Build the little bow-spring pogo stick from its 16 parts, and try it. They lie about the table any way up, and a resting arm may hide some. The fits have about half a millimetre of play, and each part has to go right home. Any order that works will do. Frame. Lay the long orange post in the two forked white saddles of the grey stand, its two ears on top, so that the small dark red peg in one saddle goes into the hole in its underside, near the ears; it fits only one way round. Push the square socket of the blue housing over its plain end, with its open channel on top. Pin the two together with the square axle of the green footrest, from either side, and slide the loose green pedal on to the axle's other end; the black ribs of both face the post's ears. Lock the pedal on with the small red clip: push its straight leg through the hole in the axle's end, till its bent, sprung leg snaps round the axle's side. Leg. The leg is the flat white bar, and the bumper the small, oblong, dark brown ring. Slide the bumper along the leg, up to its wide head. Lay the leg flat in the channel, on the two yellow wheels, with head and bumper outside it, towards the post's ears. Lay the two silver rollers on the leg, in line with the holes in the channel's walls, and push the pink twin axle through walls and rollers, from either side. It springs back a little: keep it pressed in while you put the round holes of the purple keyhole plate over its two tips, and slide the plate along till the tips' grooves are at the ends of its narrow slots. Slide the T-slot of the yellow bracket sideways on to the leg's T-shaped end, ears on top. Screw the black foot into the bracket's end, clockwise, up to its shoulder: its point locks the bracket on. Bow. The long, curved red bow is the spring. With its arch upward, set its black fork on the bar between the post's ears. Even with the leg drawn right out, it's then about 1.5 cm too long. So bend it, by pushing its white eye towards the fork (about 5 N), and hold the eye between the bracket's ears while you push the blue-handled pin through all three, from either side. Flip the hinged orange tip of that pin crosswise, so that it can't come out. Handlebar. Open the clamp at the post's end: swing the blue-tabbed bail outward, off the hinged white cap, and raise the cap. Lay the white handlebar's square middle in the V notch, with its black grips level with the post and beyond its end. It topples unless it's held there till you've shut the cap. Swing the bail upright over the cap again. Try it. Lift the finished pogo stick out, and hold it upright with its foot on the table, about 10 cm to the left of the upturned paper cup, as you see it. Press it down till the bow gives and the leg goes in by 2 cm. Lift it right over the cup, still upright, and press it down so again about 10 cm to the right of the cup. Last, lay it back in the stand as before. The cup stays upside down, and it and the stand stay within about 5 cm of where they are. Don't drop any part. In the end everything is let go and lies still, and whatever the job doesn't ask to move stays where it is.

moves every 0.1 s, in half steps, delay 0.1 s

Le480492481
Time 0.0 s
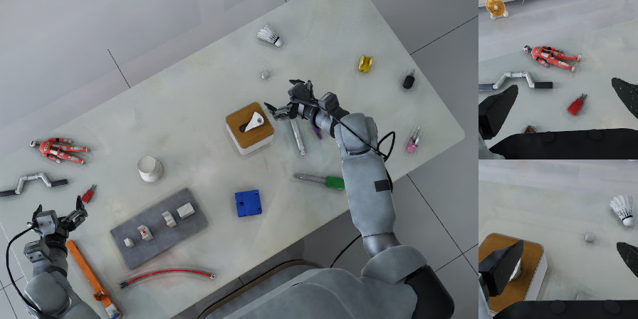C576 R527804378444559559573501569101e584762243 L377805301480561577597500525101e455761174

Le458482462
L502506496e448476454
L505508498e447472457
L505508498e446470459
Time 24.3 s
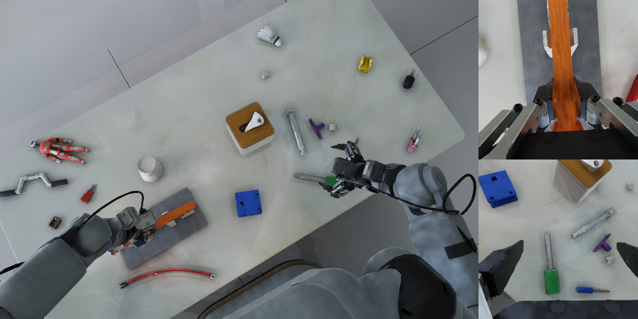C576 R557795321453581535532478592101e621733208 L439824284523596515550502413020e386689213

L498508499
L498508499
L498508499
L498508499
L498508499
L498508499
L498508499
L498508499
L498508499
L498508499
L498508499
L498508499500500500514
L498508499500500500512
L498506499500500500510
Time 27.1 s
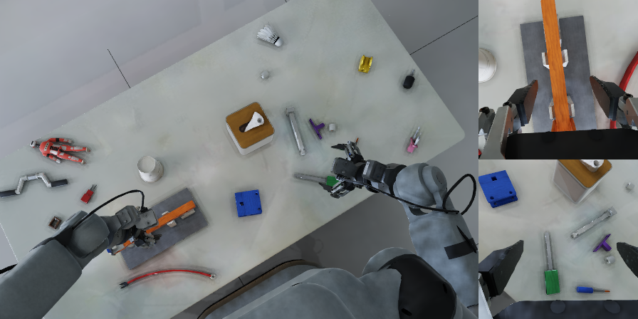C576 R557795321453581535532478592101e621733208 L446812286528595515543502410072e385684212

L545496513500508496523
L558500516501510494512
L574498521503514493500e513526536
L545500513502508496500e507520518
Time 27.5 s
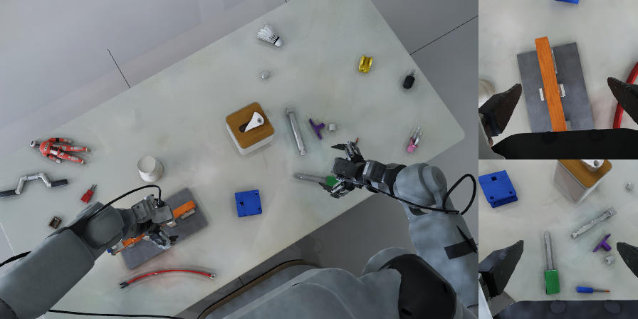C576 R557795321453581535532478592101e621733208 L458812289533593514536501407094e387686218

L546502514500508496500
L557504518501510494500
L573502523503512493500
L545502513502506496500
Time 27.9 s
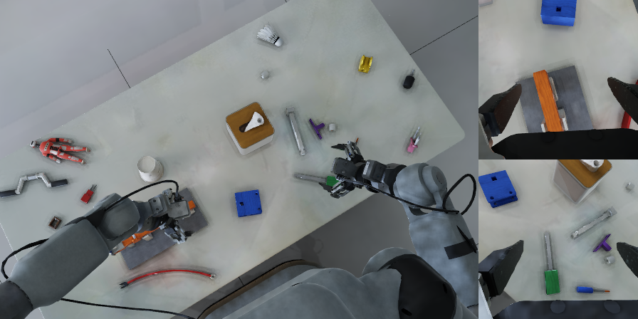C576 R557795321453581535532478592101e621733208 L469813292537592512530501404094e390690225

L545506513502506496500
L555510519502510494500
L571510522501512494500
L542506514500506496500
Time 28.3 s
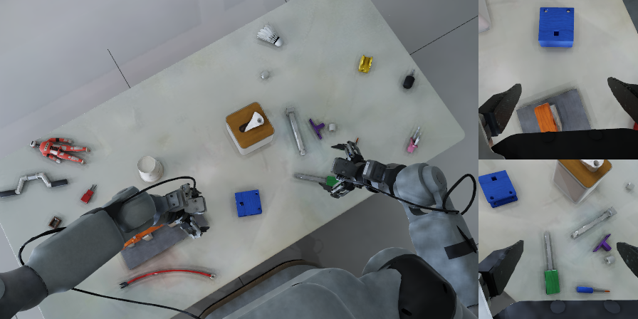C576 R557795321453581535532478592101e621733208 L481814295541591511523501403094e394695232

L542508514502506496500e518528519
L554516517502508496500
L569514517501510494500
L543510512500508496500
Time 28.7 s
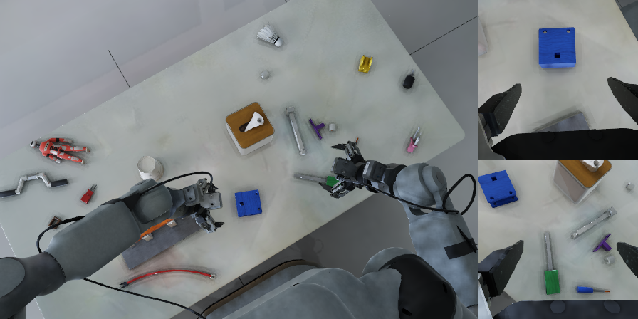C576 R557795321453581535532478592101e621733208 L492816298545589509518501402094e399700238

L528518512
L524524510501502498500
L526522505
L517518505
